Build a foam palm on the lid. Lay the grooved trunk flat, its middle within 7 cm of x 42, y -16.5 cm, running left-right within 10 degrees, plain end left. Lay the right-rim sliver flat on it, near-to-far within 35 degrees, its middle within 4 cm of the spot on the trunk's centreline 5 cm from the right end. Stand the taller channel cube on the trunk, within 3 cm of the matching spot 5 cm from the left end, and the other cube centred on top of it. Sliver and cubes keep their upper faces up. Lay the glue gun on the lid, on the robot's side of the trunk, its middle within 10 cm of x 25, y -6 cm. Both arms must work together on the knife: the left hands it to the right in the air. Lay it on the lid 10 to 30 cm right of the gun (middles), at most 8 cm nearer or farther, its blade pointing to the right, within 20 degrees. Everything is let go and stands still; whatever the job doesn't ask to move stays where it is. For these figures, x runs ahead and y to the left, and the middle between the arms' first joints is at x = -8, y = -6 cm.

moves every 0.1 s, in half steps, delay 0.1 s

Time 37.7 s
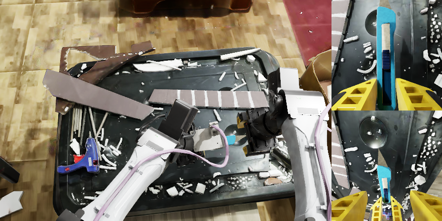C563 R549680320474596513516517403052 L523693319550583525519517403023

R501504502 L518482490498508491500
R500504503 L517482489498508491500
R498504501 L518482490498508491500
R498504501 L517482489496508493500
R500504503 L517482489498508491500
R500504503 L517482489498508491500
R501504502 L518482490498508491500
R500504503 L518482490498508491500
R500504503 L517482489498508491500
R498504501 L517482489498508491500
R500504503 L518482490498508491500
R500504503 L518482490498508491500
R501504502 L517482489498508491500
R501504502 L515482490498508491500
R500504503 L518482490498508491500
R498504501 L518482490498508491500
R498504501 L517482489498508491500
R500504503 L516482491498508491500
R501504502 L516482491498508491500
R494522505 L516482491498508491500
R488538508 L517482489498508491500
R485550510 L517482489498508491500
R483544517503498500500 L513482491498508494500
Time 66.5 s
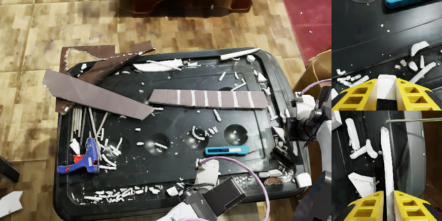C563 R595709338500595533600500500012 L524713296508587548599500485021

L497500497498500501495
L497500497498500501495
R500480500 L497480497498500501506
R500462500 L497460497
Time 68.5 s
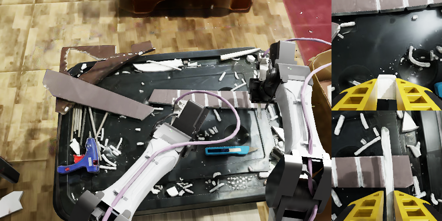C563 R568697362499594533600502497012 L508702333504589546599502487021

R485508516498508494500 L490466593506508492500
R486508512498506494500 L489470577506506492500
R490504506499504496500 L487472574505506493500
R497500505500504494500 L487472577505508493500
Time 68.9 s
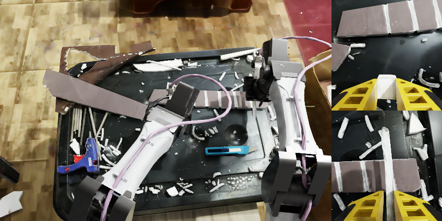C563 R566698363500595532600502495012 L505701344505589546599502486021

R501498504502504496500 L486470588505508493500
R501498504502504496500 L486472573505508493500
R500498506502504496500 L485476565505506493500
R498498504502504496500 L491480555503508495500
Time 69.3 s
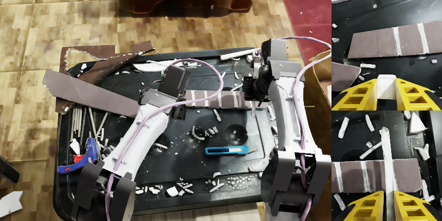C563 R566698364500595532600502495012 L501700355506588546599501486021

R498498504502504496500 L495480556505506493500
R500496506502504496500 L494480552505506493500
R498498504500504494500 L492480543505506493500
R498498504500502494500 L496478535505504493500
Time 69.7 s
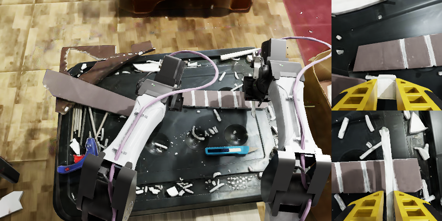C563 R566699364500595532600502494012 L500700361506589546599501484021

R501496504 L497480531505504493500
R498496504 L499482530506504495500
R498498504 L499484533506504495500
R498500504 L497486534506504495500
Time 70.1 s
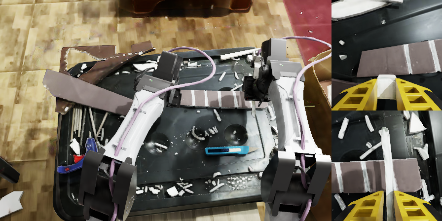C563 R566698364500595532600502494012 L499701364507589545599501484021

R498500504 L496484535508504494500
R498500504 L497482531508504494500
R498498504 L499478527508504494500
R498500504 L502476524508504494500
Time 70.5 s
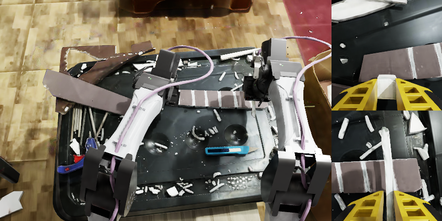C563 R566698364500595532600502494012 L498702366506589545599501484021

R498500504 L505476522508502494500
R498500504 L504478520508502494500
R498500504 L504478520506502492500
R498498504 L504478520506502492500
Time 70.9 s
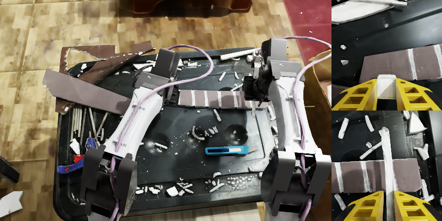C563 R566698364500595532600502494012 L498702366506589545599501483021

R498498504 L504478520508502494500
L503478519508502494500
L503478519508502494500
L503478519508502494500
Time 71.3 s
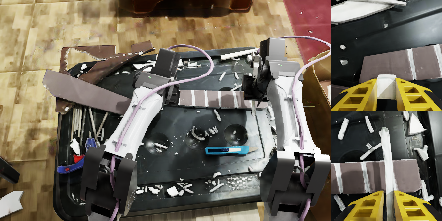C563 R566698364502595532600500494012 L498702366507589545599501483021

L503478519508502494500
L503478519508502494500
L503478519508502494500
L503482516506502495500
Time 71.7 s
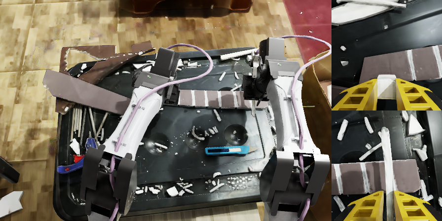C563 R566698364503595532600499493012 L498701367508589545599500483021

L502490512
L504496507
L504498507
L502498506
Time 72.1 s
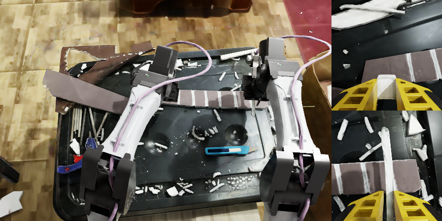C563 R566698364503595532600499493012 L498699368509588546598499482021

L502498506
L502498506
L502498506
L502498506
L502498506
L502498506
L501496504
L500498503
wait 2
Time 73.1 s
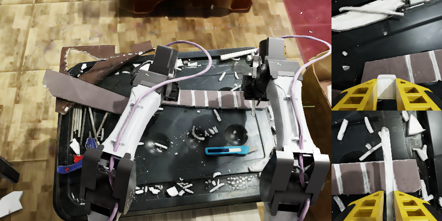C563 R566698364503595532600499493012 L498699369510588547598498482020

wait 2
R498506501 L497504503
R495510504 L494508505
R494514505 L493510504
R492518506 L493514504
R491520508 L497516503
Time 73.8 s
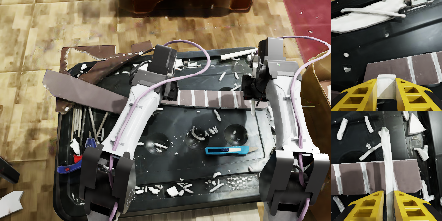C563 R565699364503595532600499493012 L497699370510587548598498482020

R494518508 L498516501
R497520505 L500522497
R498522504 L499524496
R500526503 L500524497
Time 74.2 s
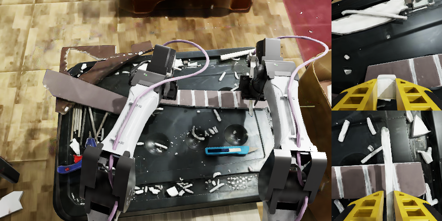C563 R564700365502594533600500494012 L497700371510587548598498482020

R500530500 L499528496
R499532498 L498534494
R500532500 L498538491
R498532501 L498536491
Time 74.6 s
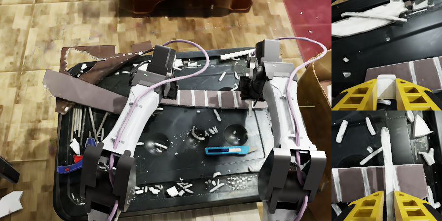C563 R565702366503594533600500494012 L498701372511586549598498482020

R500530500 L498536491
R499526498 L499530493
R500522497 L498526491
R500518497 L498522491
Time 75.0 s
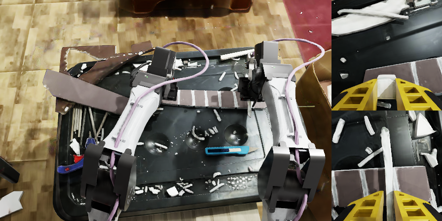C563 R565704367503594533600500494012 L498703372510586549598498482020

R499518496 L497520490
R499518496 L497520490
R499516496 L497520490
R498516494 L498520488
R500516494 L498520488
R500516494 L498520488
R498516494 L498520488
R500516494 L498520488
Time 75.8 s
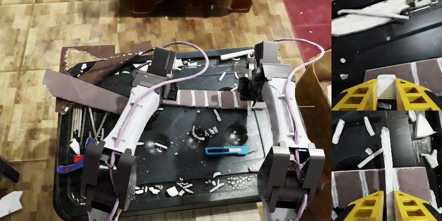C563 R565704367503594533600500494012 L498703372510586549598498482020

R499516496 L498518491
R499516496 L499512493
R499516496 L499506496
R499516496 L500504497
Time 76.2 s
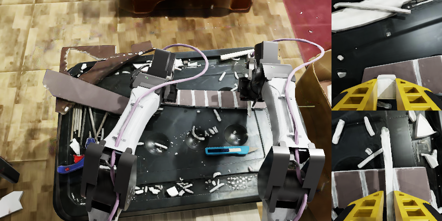C563 R565704367503594533600500494012 L497705371510587548598498482020

R498516494
R499516496
R499514496
R500516494
R499514496
R498516494
R499516496
R498516494
R499516493
R498516494
R499514496
R499512496
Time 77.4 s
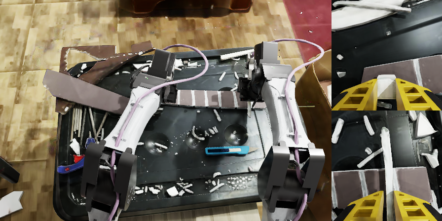C563 R565704367503594533600500494012 L497706371510588547598498482020

R499512496
R499516496
R499520496
R499524496
R499528493
R500526494
R499520496
R500514497
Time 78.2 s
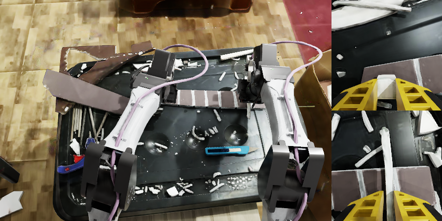C563 R565706366502594533600500494012 L497706371510588547598498482020

R500512497
R499514496
R500514494
R500514494
R500514494
R499514493
R500514494
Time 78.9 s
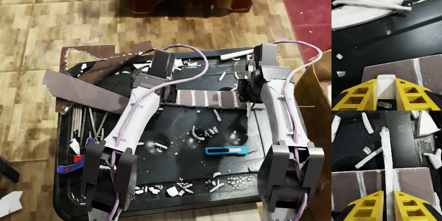C563 R565707367503594533600500494012 L497706371510588547598498482020

R499510496
R500504497
R499504498
R500504497
R500504497
R500506497
R499504498
R500504497
R500506497
R500506497
R500504497
R500506497
R500506497
R500506497
R500506497
R500504497500500500517 L500500500500500500527
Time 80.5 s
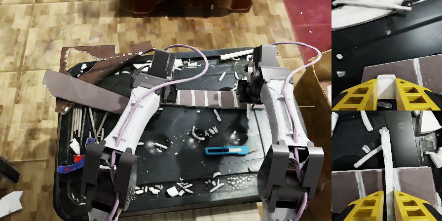C563 R565708366503594533600500494012 L497706371510588547598498482020

R500504497500500500517 L500500500500500500527
R499502498500500500511 L500500500500500500516
hold
hold
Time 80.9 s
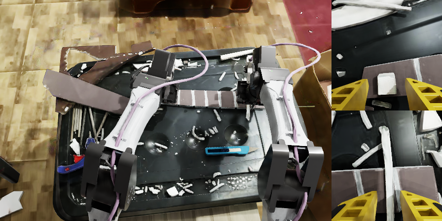C563 R565708366503595532600500494028 L497706371510588547598498482046

hold
R499480498 L499480498
R500462497 L499462496
R501426486503500500524 L501436473500492500500
R505392475507502499524 L500422448500484500500
R514390454510502499512 L498436418500480500500
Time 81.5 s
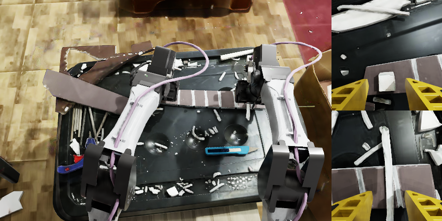C563 R564706365502595531600500494045 L497703370509588546599498484046

R524388435513504500500 L502440401504480502500
R530398424514504498500 L503456398506480500500
R530426446513502500500 L501466436508484501500
R534442450513502500500 L499476443511482501500
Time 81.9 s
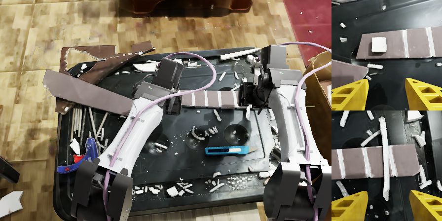C563 R566693354503594534600499491051 L499698353506590543600498490046

R534448447513500500500 L496480440511480501500
R534444432513500500500 L497480419511480501500
R528438453514498498500 L500470442513484500500
R525434458517498499500 L500468445514482498500
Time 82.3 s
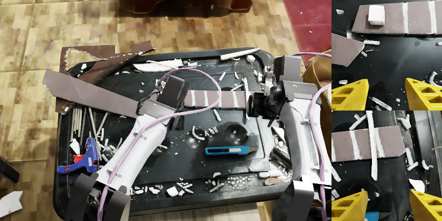C563 R571691345505594534599499489051 L500700343502591542600500496046

R522442458516496500500 L498472442514480498500
R523450441511496501500 L495484420511480501500
R521452456511496501500 L497482437511484501500
R515454469511496501500 L496480440511482501500
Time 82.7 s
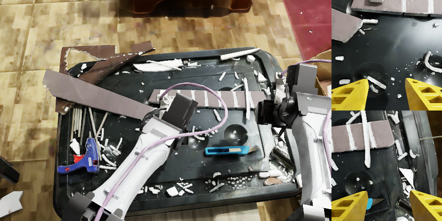C563 R574686338506593537599498488051 L501700332500590544600500501046

R508462475510496502500 L494482437511480501500
R507470471508496504500 L491488418508478501500
R508472475507496502500 L491486434508482501500
R504470483508496501500 L487488432508480501500
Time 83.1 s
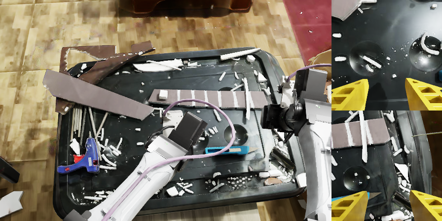C563 R576683335506592539599499488051 L504699321498589545600499506046

R502470490508496501500 L483494428508478504500
R501474492507496502500 L483500412505476506500
R499476493507496502500 L483496431504480505500
R499476493507496502500 L479498442505480503500
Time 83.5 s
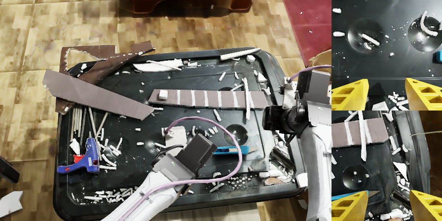C563 R577683334506592539599499488051 L506700310495589546599499512046

R501476492507496502500 L475504445507480505500
R501476492507496502500 L472508445505482506500
R501476492507496502500 L479506450505484506500
R502474493507498502500 L475502461507486505500
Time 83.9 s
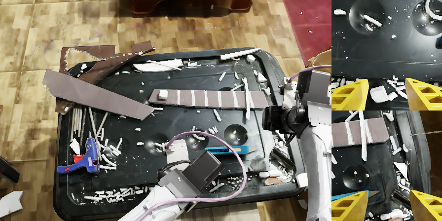C563 R576683334506592539599499489051 L506702302493589545598499518046

R502474493507498502500 L474498470507488505500
R500478494506498500500 L474500475507490505500
R499482496 L475500479507490505500
R499484496 L475502479505490506500
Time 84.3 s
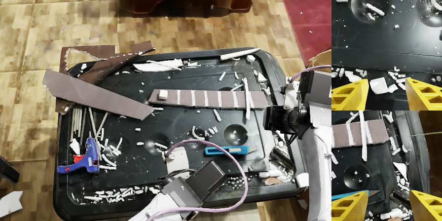C563 R577682334505591540599499488051 L506703298491589545598499522046

R499484496 L476502478505492506500
R499484496 L478502480505492506500
R499484496 L474502482505494506500
R499484496 L474498488506494508500
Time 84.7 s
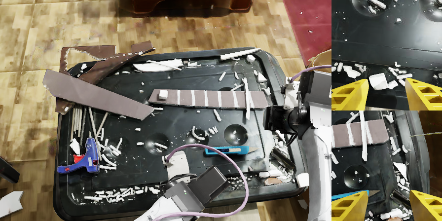C563 R577681334505591541599499489051 L506704296491589545597498524046

R499490496 L475496492506496508500
R500494497 L476494494508496506500
L476494494505498506500
L476494494505498506500
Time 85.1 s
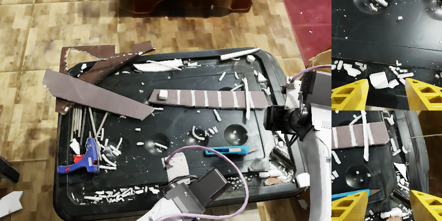C563 R576680333505591542599499490051 L506705295490589545597499525046

L476492494505498506500
L476492494505498506500
L476494494505498506500
L476492494505498506500
L476492494505498506500
L476492494505498506500
L476492494505498506500
L476492494505498506500
L480494496505498506500
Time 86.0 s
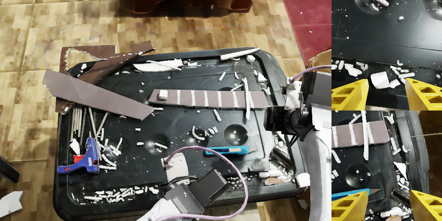C563 R576680333505591542599500490051 L506705295490589545597499525046

L482496497505498506500
L483498496504498505500
L483498496504498505500
L483498496504498505500
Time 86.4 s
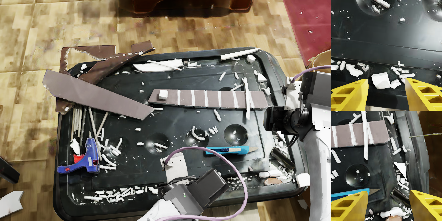C563 R576680333505591542599500490051 L505704295489588546597499525046

L483496496504498505500
L483496496504498505500
L483496496504498505500
L483496496
L485496495
L489496496
L493496498
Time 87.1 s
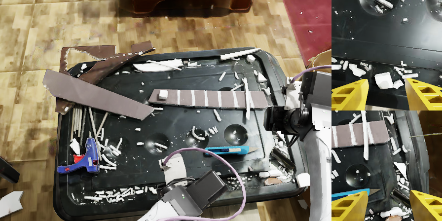C563 R576680333505591542599500490051 L504704295488588547597499526046

L493498498
L493498498
L494498500
L493500498
L493500498
L495504497
L495510494
L495510494
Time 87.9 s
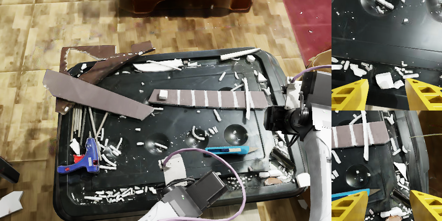C563 R576680333505591542599500490051 L504704295488587547597500526046

L495512494
L497514497
L499510498
L502512499
